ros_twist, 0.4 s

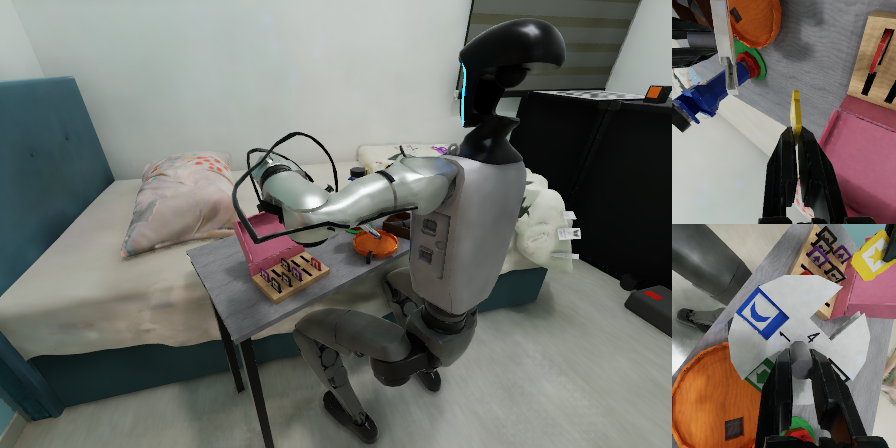R 225 38 207, -3 79 -62, 73 44 52, 15. L 244 175 240, 32 -57 -76, 7 81 -58, 4. Camera -272 501 563, 70 -51 -49, -59 -81 0

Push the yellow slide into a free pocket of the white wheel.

right_twist: {linear: {x: 0.000, y: 0.000, z: 0.000}, angular: {x: 0.00, y: 0.00, z: 0.00}}
right_gripper: {position: 0.000}
left_twist: {linear: {x: -0.008, y: -0.038, z: 0.024}, angular: {x: -0.21, y: -0.03, z: -0.07}}
left_gripper: {position: 0.000}
